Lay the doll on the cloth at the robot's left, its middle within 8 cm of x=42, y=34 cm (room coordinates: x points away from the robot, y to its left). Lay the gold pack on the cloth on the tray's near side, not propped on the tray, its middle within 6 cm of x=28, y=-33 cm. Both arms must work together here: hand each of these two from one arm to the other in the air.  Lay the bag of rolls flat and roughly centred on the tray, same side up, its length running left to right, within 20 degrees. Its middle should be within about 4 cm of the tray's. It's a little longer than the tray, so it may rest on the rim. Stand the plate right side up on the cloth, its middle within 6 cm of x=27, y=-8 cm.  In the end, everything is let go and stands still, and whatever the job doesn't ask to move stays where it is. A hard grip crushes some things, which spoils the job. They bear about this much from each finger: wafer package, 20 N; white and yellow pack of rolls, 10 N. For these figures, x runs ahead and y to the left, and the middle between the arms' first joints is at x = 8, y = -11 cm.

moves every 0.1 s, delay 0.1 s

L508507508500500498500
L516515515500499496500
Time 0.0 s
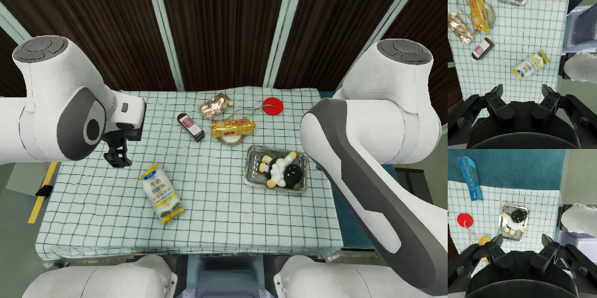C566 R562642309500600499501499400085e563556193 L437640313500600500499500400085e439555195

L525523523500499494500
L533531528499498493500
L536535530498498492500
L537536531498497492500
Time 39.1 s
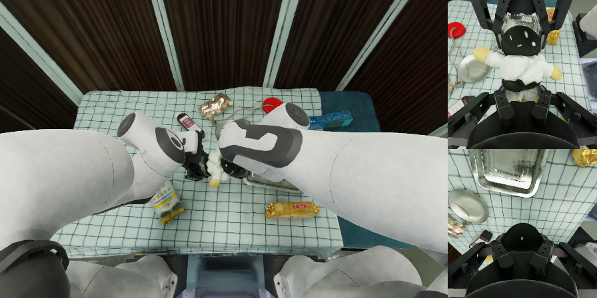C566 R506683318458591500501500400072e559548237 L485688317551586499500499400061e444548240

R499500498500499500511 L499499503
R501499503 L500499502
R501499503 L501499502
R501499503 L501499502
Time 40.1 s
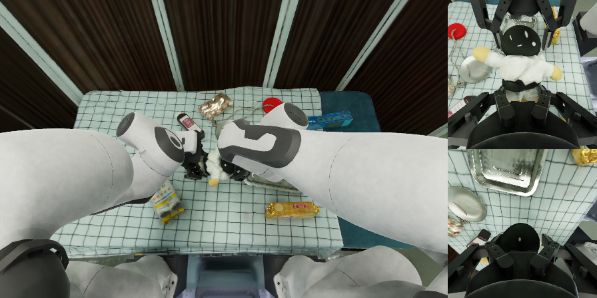C566 R505683317458591499502500400085e559548237 L485687317551586500500500400061e444548240

R524463500 L492500499
R532454498 L482501498
R538451495499504501500 L471501497
R534462495499504500500 L473501495
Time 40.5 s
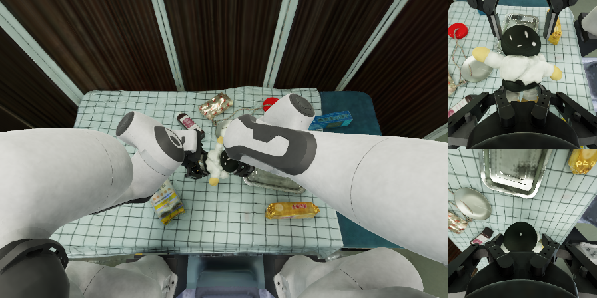C566 R508675318459591499505501400085e562548231 L483687319551586501501500400061e443548240

R540474493499505499500 L467501491
R546484493499504497500 L462501486499504499490
R553489494499504496500 L456500483499505499490
R545492495498504497500 L464500481499506498490
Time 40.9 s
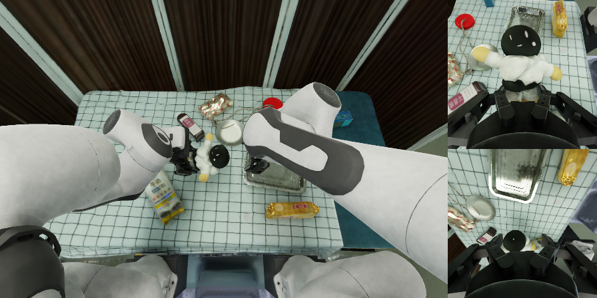C566 R518666317459591499505501400085e568548220 L473687321549587503505500400061e442548240

R546491495499504497500 L464498480499506497490
R548491495499504497500 L463497478499506497490
R554491494499503496500 L459496478500506497490
R545492494500503497500 L467496479500506497490
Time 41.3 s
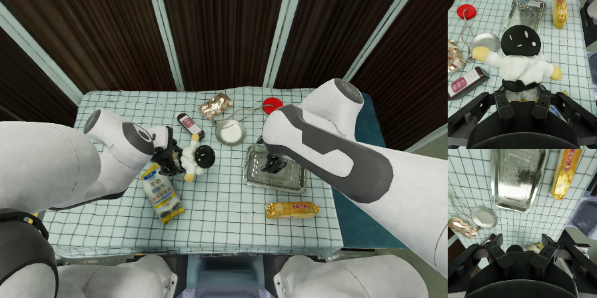C566 R531664317463593499504500400085e569549215 L459688321549587502506499400061e439548241

R546492494500503498500 L467495478500506497490
R548492493500502498500 L466495478500507497490
R554492493500501497500 L462494479500507497490
R545493494 L470494480501507496490
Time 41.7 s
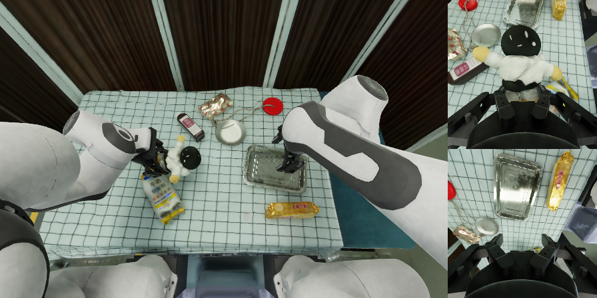C566 R543662316466594499503500400085e570550211 L446689320548588502506499400061e437548240

R546492494501502498500 L469493483501506496490
R547491494500501497500 L468493484501506496490
R553490494500501497500 L464493485500507496490
R544490495 L472494486500507496490
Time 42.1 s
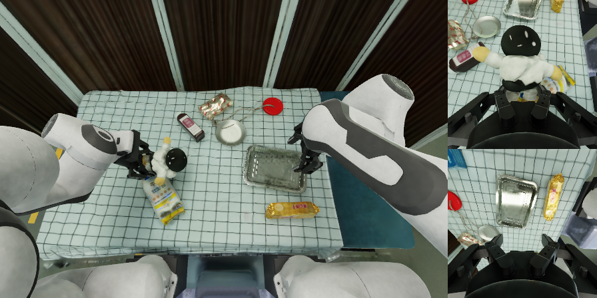C566 R555661315469595499503500400085e569550208 L434688318548588503506500400061e434548240

R546489496500502498500 L470496487500506496490
R548489496500501497500 L468498487500507496490
R553489495500501496500 L463500486499507496490
R545490496 L470501487499507496490
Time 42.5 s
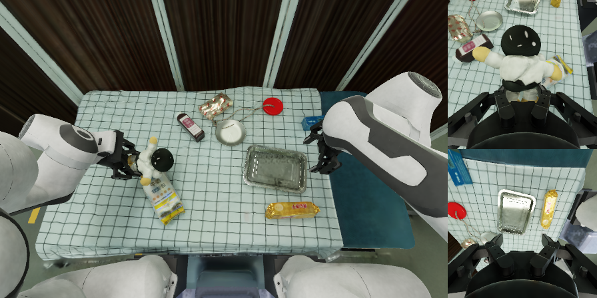C566 R565659314471596499502500400085e569551206 L425687318548588504507501400061e432548240

R546490495 L468502488499507496490
R549490495500501497500 L467502488499507496490
R554490494500501497500 L463502488498507496490
R546491495499501497500 L471501488498507496490
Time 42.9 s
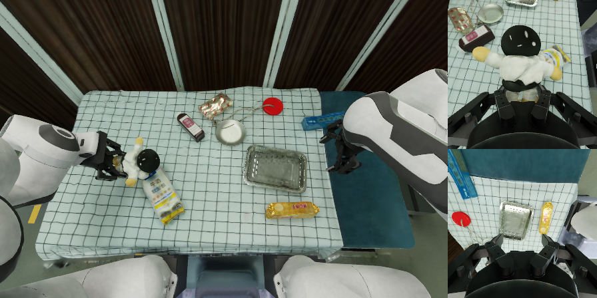C566 R577657313473596500502501400085e569551206 L413687317547588504507501400061e430549242

R547492495499501497500 L470503488499507495490
R549492495499501497500 L468504488499507495490
R555492495498501496500 L463505487499507495490
R547495496498501497500 L471504488499507496490
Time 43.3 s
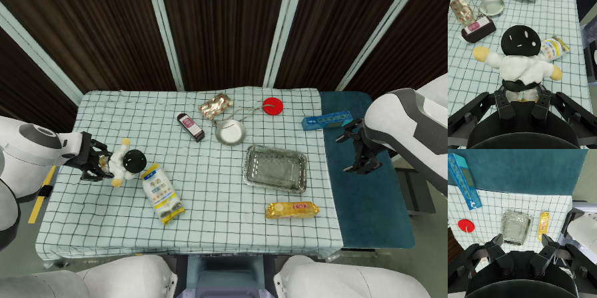C566 R588654312476597502502502400085e568551205 L401687317547588504507501400061e426550247

R549496496497501497500 L470507488499507496490
R552497496497501497500 L470510489499507495490
R557496496497501496500 L466513488499507495490
R549497496497501497500 L474512489499507495490
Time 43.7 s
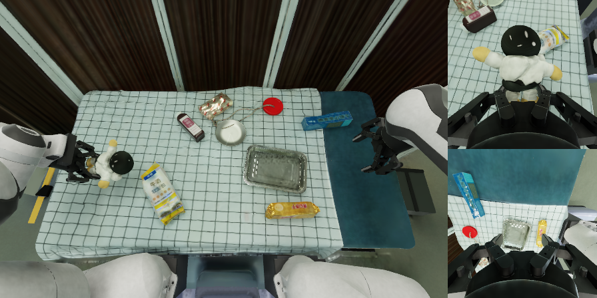C566 R601652312479598502502503400085e568550207 L387690316547588504507501400061e422553253

R544498496497501497500 L477520489499507495490
R540499495497501498500 L481527490499507495490
R538499495497501498500 L483532491499507494490
R533499495497501498500 L488527493500506494490
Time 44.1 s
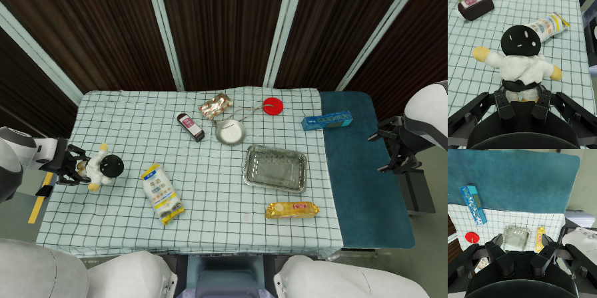C566 R609651311481598503502503400085e569550209 L379695315546589502506499400061e418556259

R526500495496501498500 L492526495501505494490
R520501495496501499500 L498523498503504494490
R516502495497501499500 L501520499503504494490
R515502495497501499500 L503518499504504494490
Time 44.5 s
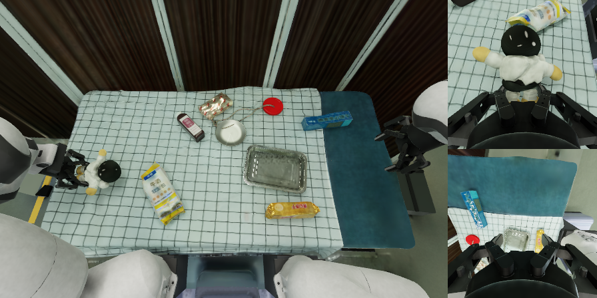C566 R613650311482598502502502400085e569549211 L373704313547588499504496400061e413562267

R514502495497501499500 L504512499504503495490
R514501495 L506510500504503495490
R513501496 L507509500504503495490
R509501498 L508509501504503495490
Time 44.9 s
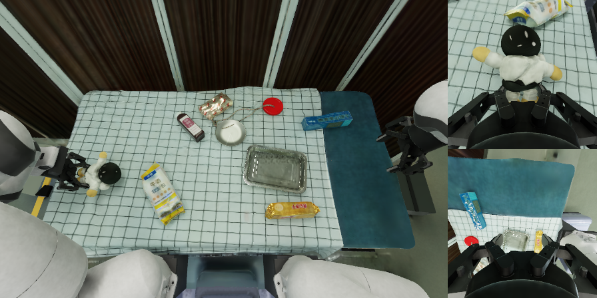C566 R615651311482598501502501400085e570549212 L372707313548588498504496400061e411564270

R505501499 L509510501504503496490
L509511500504503496490
L509511500505503495490
R498499500 L509508500505503495490
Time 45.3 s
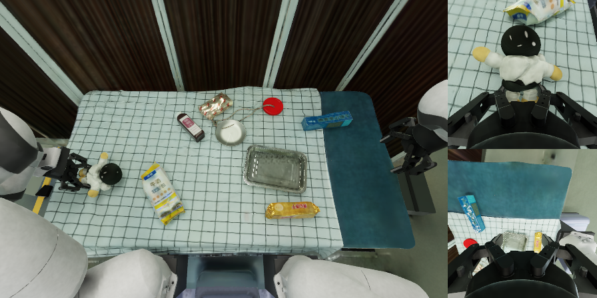C566 R617651310483598499501499400085e570549214 L372710313547588498504496400061e411565271

R498499500 L508505500504503495490
R498499500 L508503500504503496490
R498499500 L509501500504503496490
R498499500 L509500500504503495490
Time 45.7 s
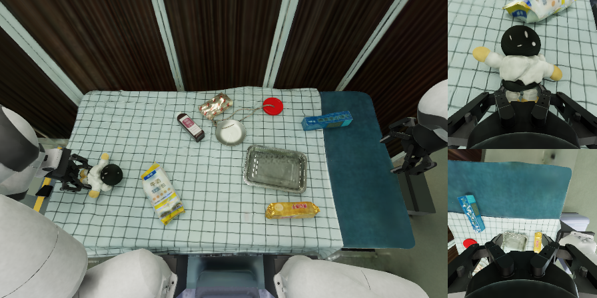C566 R617651310483598499501499400085e570549214 L372711313547588498504496400061e410566272

R498499500 L510500500504503495490
R498499500 L509500499504502495490
R498499500 L508500498503502496490
R498499500 L505499497501501497490
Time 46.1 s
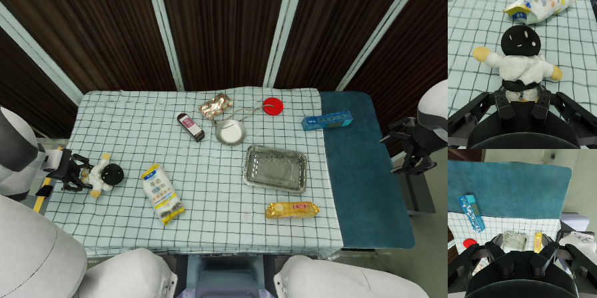C566 R617651310483598499501499400085e570549214 L373712314549587500502499400061e409567272

R498499500 L504498498
R498499500 L503498499
L501498500
hold
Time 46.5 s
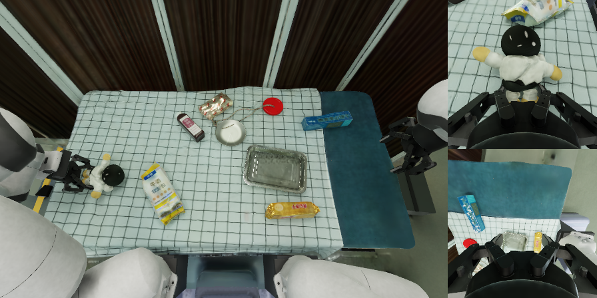C566 R617651310483599499502499400085e570549214 L374712313551586500501499400061e409567272

hold
hold
hold
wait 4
L500499500500500501524
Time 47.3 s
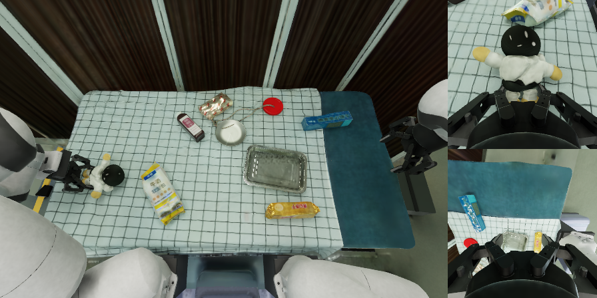C566 R617651310483599500502500400085e570549213 L374712313551586500501499400061e409567272

L500499500500500501524
L500499500500500501524
L501500500500500500519
L501500499500500500507
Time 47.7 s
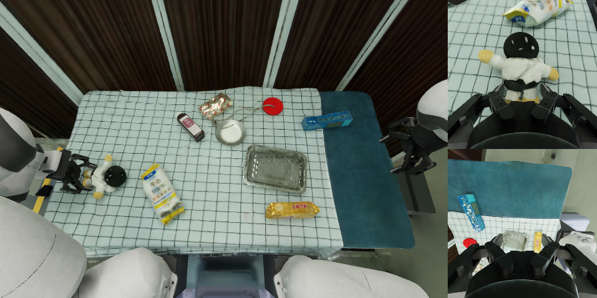C566 R617651310483598499502500400085e570549213 L374711314551586500501500400085e409567272

L501501499
L501501498
L501501498
L501501498
L501501498
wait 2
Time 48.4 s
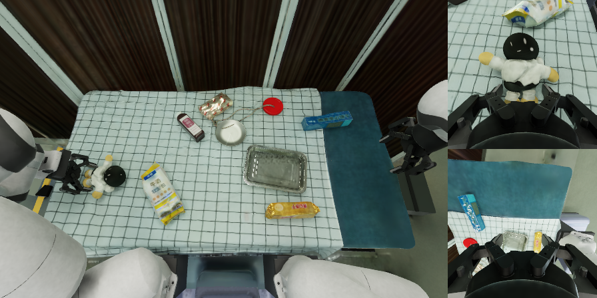C566 R617651310483598499502500400085e570549213 L374711313551586500501499400085e409566272

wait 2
L497487500
L494474500
L489453500
L486436499
L491430497495494502500
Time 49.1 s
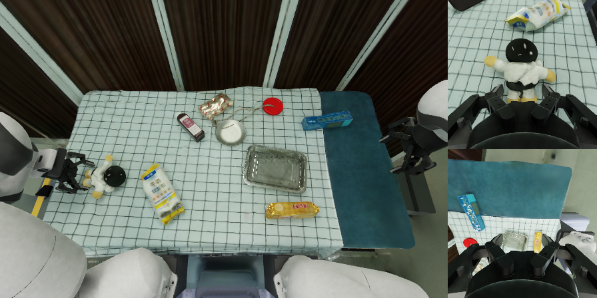C566 R617651310483598499502500400085e570549213 L373703314552585502501501400085e411563267

L498431497492488504500
L510449496489483505500
L521467494487480506500
L529485491486479506500
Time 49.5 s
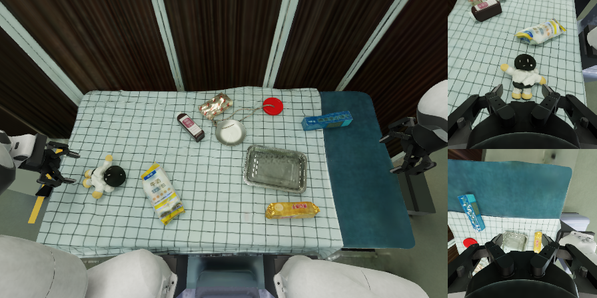C566 R617651310483598499502500400085e570549213 L373684315550587504517495402085e417555256

L529495490485478507500
L527499490486477507500
L525499491486477508500
L524497492487477508500
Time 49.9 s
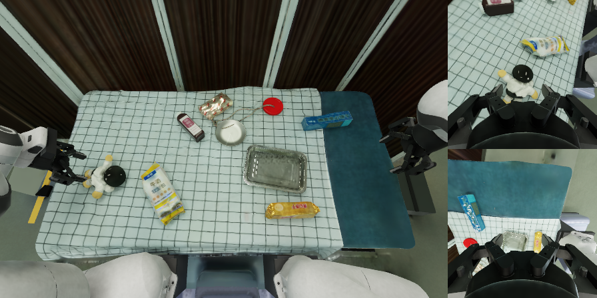C566 R617651310483598499501500400085e570549213 L382683314547588503537484408085e422552249

L524496493487477509500
L525495494487477509500
L525494495488477509500
L524494496488477509500
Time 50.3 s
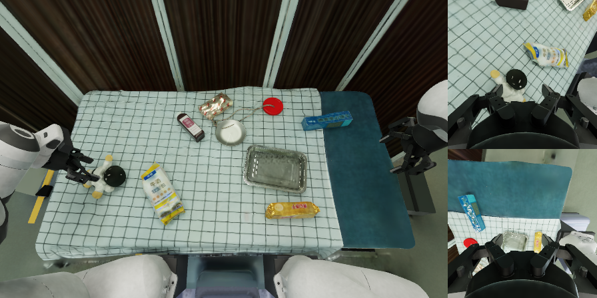C566 R617651310483598500501500400085e570549213 L392683312542591501558474423085e426550242

L523495496488477510500
L523495496488477510500
L523495496488477510500
L523495496489477509500
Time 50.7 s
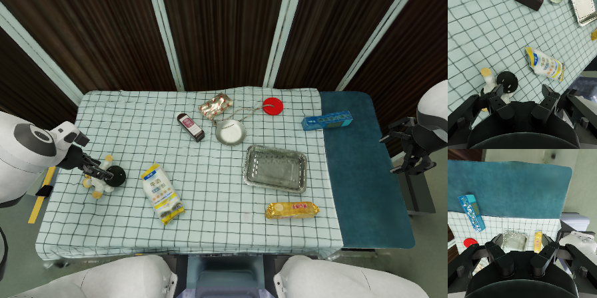C566 R617651310483598500501500400085e570549213 L402682311537593498578468446085e430548236

L522496496489476509500
L521498495490476508500
L521499494490476507500
L521501493491476505500
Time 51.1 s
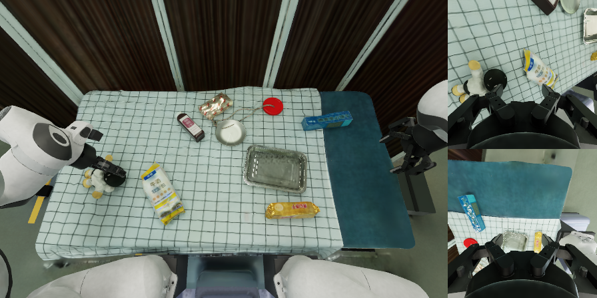C566 R617651310483598500501500400085e570549213 L411681310535594496589466471085e433548232

L521503492492475504500
L521505492494474503500
L522506493495473501500
L523508492497473499500
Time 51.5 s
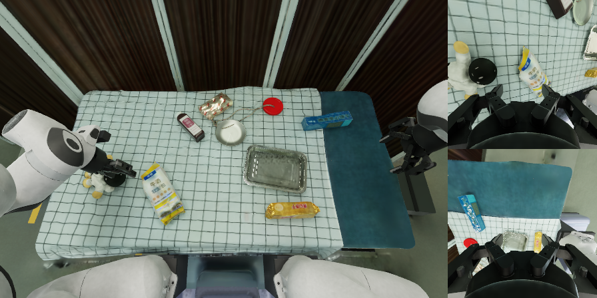C566 R617651310483598500501500400085e570549213 L418683307535594495593465493085e435547229

L523509491498472498500
L522511490499472497500
L520511490500474496500
L514508493500481498500
